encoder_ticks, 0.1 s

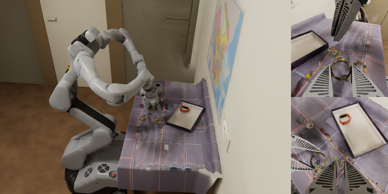R joints 24 -52 -83 -119 120 -59 -45, 463 -39 112, 27 27 -93, 71 -71 -1, 24. L joints -3 81 90 -131 -53 19 -9, 407 44 61, 31 -68 -67, -91 -41 0, 60. Camera 539 -1547 1255, -9 82 -56, 99 11 0
2318,1458,1101,695,3411,1378,1532,24,2017,2964,3072,556,1443,2265,1947,60

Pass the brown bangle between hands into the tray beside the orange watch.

2329,1496,1086,738,3388,1386,1552,24,2015,2933,3062,529,1357,2307,2079,53
